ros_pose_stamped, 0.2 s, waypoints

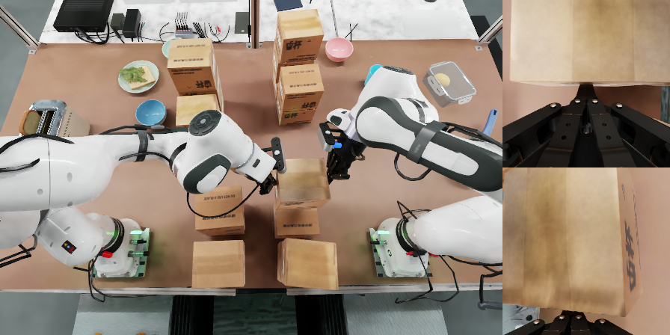R 144 -210 281, -44 26 -86, 89 5 -44, 0. L 137 -41 282, -8 -44 -89, -99 -6 12, 1. Camera -96 15 1025, 36 1 -93, 0 -100 -1
right_pose: {position: {x: 0.1444, y: -0.2096, z: 0.2809}, orientation: {x: -0.686, y: -0.677, z: 0.067, w: 0.257}}
right_gripper: {position: 0.0000}
left_pose: {position: {x: 0.1374, y: -0.0410, z: 0.2820}, orientation: {x: 0.717, y: -0.658, z: 0.122, w: 0.195}}
left_gripper: {position: 0.0005}

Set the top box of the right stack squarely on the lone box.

right_pose: {position: {x: 0.1043, y: -0.1905, z: 0.2779}, orientation: {x: -0.679, y: -0.680, z: 0.041, w: 0.273}}
left_pose: {position: {x: 0.1039, y: -0.0467, z: 0.2683}, orientation: {x: 0.722, y: -0.647, z: 0.146, w: 0.197}}
left_gripper: {position: 0.0000}
